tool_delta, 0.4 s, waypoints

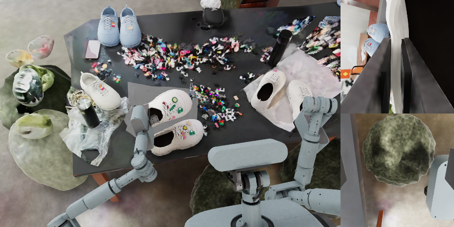R 539 1096 480, 3 100 -2, 18 -3 -98, 88. L -102 1010 613, 1 40 92, 27 88 -39, 6. Camera 1244, 0 86 50, 100 0 0

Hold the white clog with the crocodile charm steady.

R500495499501500498500 L501500498501501501494
